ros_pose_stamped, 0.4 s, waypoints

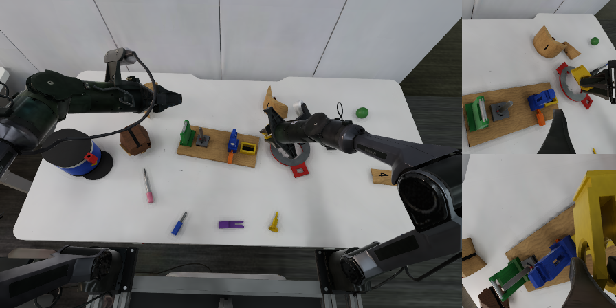R 364 -121 142, 43 42 -80, -62 -51 -60, 23. L 341 140 336, 47 -67 -57, -43 -74 52, 56. Camera -12 3 765, 44 -2 -90, 0 -100 2
right_pose: {position: {x: 0.3641, y: -0.1209, z: 0.1418}, orientation: {x: -0.861, y: 0.400, z: -0.111, w: 0.295}}
right_gripper: {position: 0.0228}
left_pose: {position: {x: 0.3415, y: 0.1402, z: 0.3359}, orientation: {x: 0.878, y: -0.123, z: 0.315, w: 0.337}}
left_gripper: {position: 0.0560}

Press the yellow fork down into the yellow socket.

right_pose: {position: {x: 0.3554, y: -0.1074, z: 0.1357}, orientation: {x: -0.802, y: 0.498, z: 0.029, w: 0.327}}
right_gripper: {position: 0.0000}
left_pose: {position: {x: 0.3416, y: 0.1402, z: 0.3360}, orientation: {x: 0.878, y: -0.121, z: 0.318, w: 0.335}}
left_gripper: {position: 0.0558}
